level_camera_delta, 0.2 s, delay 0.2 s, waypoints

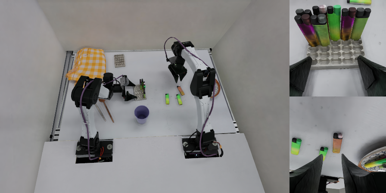R 238 844 574, -2 100 -8, 90 6 44, 33. L -55 890 513, 98 17 14, 14 0 -99, 90. Camera 917, 1 88 47, 100 -2 0

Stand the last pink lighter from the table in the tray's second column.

R509509504500508494502 L498510498497498503499
